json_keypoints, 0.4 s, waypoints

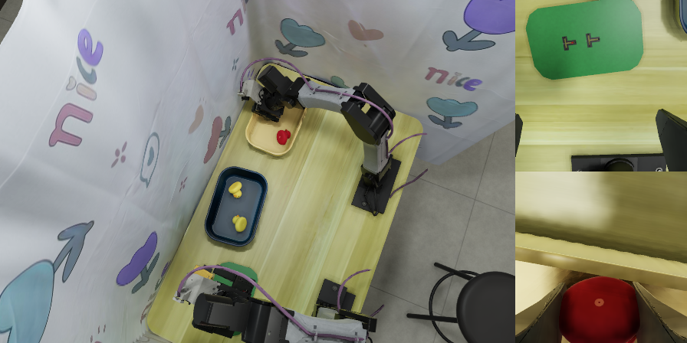R 406 -314 20, 50 10 -86, 17 -98 -1, 42. L 282 274 313, 49 1 -87, -1 -100 -1, 87. Camera 234 183 1348, 9 -22 -97, -93 -38 0
{"right": {"points": [345.5, -326.4, 123.0, 400.5, -284.0, 20.3, 411.2, -344.8, 19.5]}, "left": {"points": [222.1, 272.8, 417.3, 281.2, 220.3, 312.3, 281.8, 327.3, 313.7]}}

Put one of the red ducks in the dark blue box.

{"right": {"points": [352.3, -327.3, 159.0, 407.2, -290.0, 55.7, 416.7, -340.9, 55.3]}, "left": {"points": [222.1, 272.8, 417.4, 281.2, 220.2, 312.5, 281.8, 327.2, 313.8]}}
